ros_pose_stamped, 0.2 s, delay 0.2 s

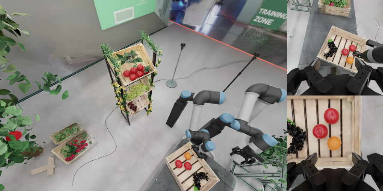R 463 190 259, 12 -6 -99, -35 -94 1, 85. L 390 407 541, 56 -11 -82, 3 -99 15, 85. Camera 988 -97 1559, -45 -41 -79, -67 74 0
right_pose: {position: {x: 0.4632, y: 0.1896, z: 0.2592}, orientation: {x: 0.982, y: -0.177, z: 0.064, w: 0.018}}
right_gripper: {position: 0.0845}
left_pose: {position: {x: 0.3902, y: 0.4072, z: 0.5411}, orientation: {x: 0.953, y: 0.038, z: 0.294, w: 0.068}}
left_gripper: {position: 0.0848}

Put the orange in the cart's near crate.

right_pose: {position: {x: 0.4635, y: 0.1910, z: 0.2829}, orientation: {x: 0.982, y: -0.177, z: 0.067, w: 0.016}}
right_gripper: {position: 0.0850}
left_pose: {position: {x: 0.3903, y: 0.4073, z: 0.5412}, orientation: {x: 0.953, y: 0.038, z: 0.294, w: 0.068}}
left_gripper: {position: 0.0850}
